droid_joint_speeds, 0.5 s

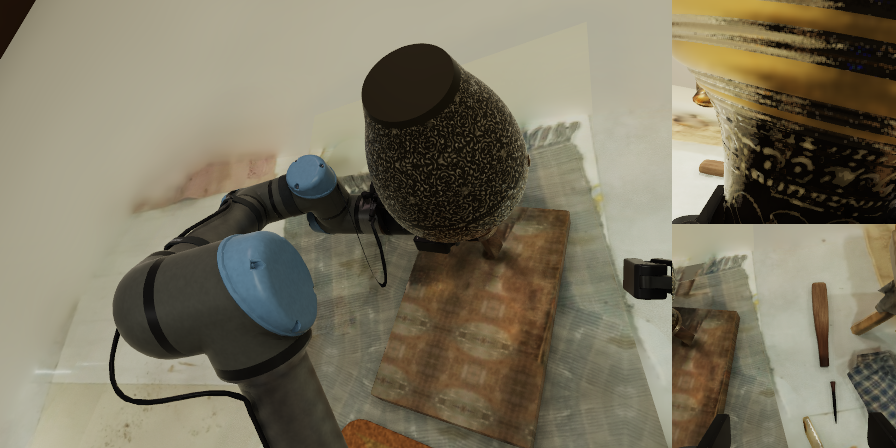R joints -74 -55 -111 -78 84 15, 378 -279 447, 47 0 -88, 0 -100 -1, 88. L joints -73 -130 -91 -140 17 169, 583 -6 169, -1 -100 3, -98 1 20, 87. Camera 153 -188 982, 40 45 -80, 21 -90 -39

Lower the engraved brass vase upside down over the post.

[0.00, 0.00, 0.00, 0.00, 0.00, 0.00, 0.00, 0.00, -0.01, 0.00, 0.01, 0.00, 0.00, 0.45]
